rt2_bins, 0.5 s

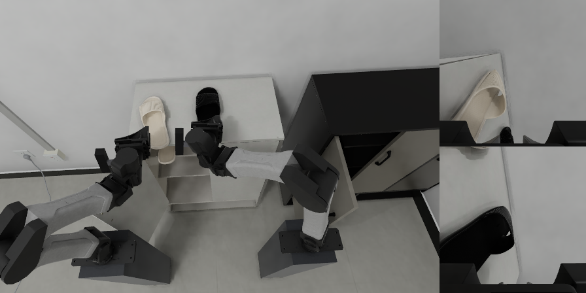R 382 -55 98, 96 5 -29, 29 -13 95, 31. L 351 184 98, 98 12 -17, 18 -11 98, 30. Camera -136 -44 827, 50 -2 -87, -5 -100 -1

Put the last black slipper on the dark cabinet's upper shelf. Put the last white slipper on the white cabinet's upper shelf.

0 143 142 123 116 129 133 149 150 130 122 115 135 131 151
